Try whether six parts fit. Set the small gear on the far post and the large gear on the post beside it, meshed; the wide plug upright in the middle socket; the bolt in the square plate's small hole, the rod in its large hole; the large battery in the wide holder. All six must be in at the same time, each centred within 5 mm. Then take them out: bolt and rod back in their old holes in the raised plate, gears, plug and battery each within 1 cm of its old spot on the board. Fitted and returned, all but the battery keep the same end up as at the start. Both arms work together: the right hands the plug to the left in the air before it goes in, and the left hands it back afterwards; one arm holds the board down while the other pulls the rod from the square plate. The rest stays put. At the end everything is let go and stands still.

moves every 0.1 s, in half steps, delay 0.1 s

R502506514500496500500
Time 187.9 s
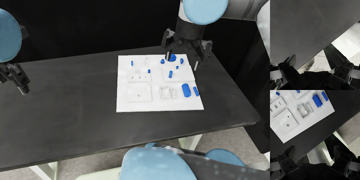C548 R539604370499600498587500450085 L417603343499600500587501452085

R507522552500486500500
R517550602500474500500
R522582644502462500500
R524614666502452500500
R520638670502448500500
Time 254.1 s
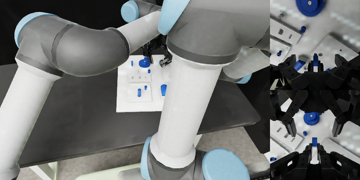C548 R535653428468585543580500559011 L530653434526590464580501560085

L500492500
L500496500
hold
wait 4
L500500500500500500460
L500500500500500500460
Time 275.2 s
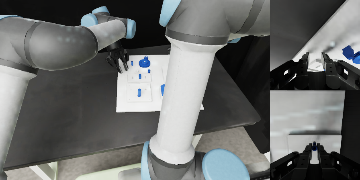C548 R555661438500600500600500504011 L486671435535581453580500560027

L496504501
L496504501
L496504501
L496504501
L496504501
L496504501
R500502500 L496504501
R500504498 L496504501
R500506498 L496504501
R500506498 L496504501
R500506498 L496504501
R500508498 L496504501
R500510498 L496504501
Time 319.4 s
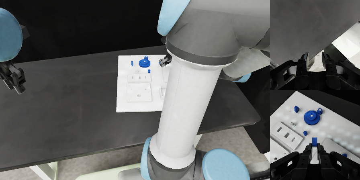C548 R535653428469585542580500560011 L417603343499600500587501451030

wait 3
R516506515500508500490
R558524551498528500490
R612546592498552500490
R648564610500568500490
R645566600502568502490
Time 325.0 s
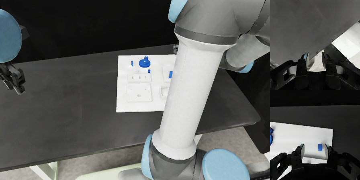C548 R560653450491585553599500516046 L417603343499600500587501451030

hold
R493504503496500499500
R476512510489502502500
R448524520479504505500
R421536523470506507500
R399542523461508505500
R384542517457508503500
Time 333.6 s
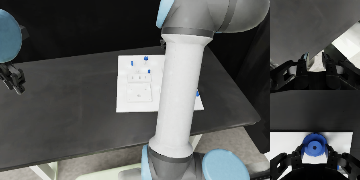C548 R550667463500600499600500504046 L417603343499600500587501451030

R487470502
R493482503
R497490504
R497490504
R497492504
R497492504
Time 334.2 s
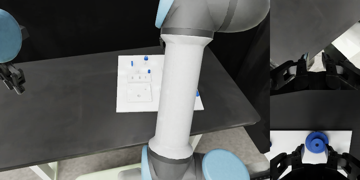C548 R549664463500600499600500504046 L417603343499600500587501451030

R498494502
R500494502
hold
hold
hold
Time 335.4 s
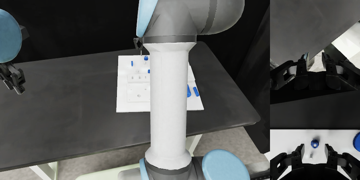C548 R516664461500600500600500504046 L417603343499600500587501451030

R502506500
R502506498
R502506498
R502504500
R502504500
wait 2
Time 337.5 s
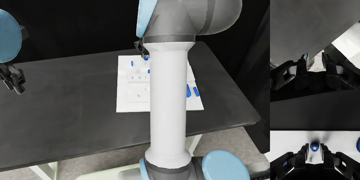C548 R516668461500600500600500504014 L417603343499600500587501451030

R500498500500500500487
R500498500500500500486
R500492500500500500486
R500486500
R500480500
R500478502
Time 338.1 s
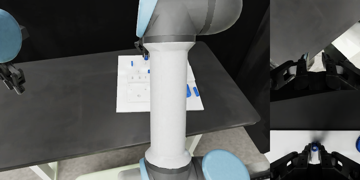C548 R516667461500600499600500504014 L417603343499600500587501451030

R500476502
R500474502
R510460500
R519450495
R517458497
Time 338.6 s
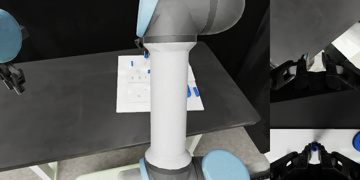C548 R518662460500600499600500504014 L417603343499600500587501451030

R508478499
R502492502
R500492502
R500492502
R500492502
R500494502
hold
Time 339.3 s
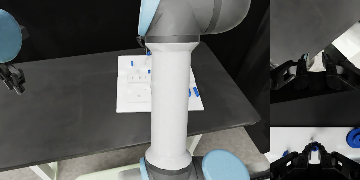C548 R519659460500600500600500504014 L417603343499600500587501451030

hold
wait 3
R542518489
R616550461
R645562448
R596540462
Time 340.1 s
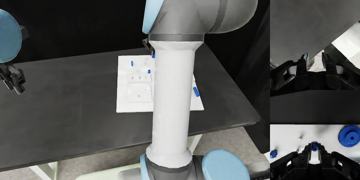C548 R536666454500600500600500504014 L417603343499600500587501451030

R531512487
hold
hold
R500504498
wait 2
R500504498
R500506498
R500508498
R500508500
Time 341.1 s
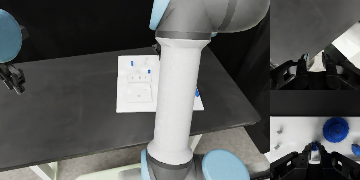C548 R538667453500600500600500504014 L417603343499600500587501451030

R500508500
R500508498
R500506498
R500504498
hold
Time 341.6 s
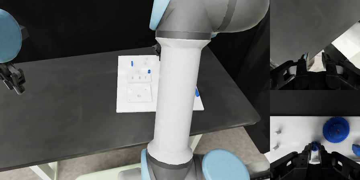C548 R538668453500600500600500504014 L417603343499600500587501451030

hold
R500502500500500500516
R500502500500500500516
R500500500500500500516
R500500500500500500506
R500490500
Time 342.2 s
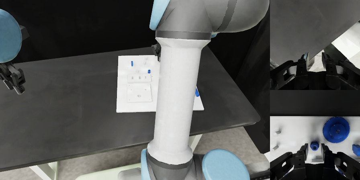C548 R538668453500600500600500504030 L417603343499600500587501451030

R500480500
R500456500
R502438502
R501424504
R501424504
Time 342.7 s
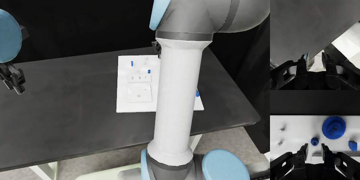C548 R538658453500600499600500504030 L417603343499600500587501451030

R499448504
R499472504
R499490504
R499492504
R500494502
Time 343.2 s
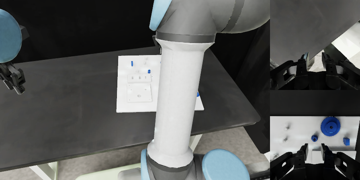C548 R538654453500600500600500504030 L417603343499600500587501451030

R500496502
hold
hold
hold
hold
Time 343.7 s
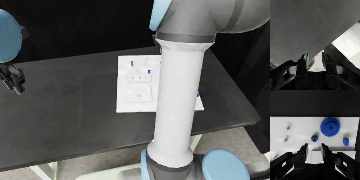C548 R538653453500600500600500504030 L417603343499600500587501451030

hold
hold
hold
hold
hold
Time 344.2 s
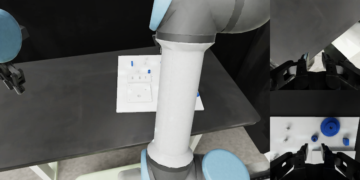C548 R538653453500600500600500504030 L417603343499600500587501451030

hold
hold
hold
hold
hold
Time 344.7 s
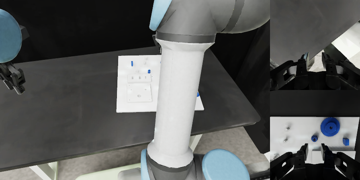C548 R538653453500600500600500504030 L417603343499600500587501451030

done
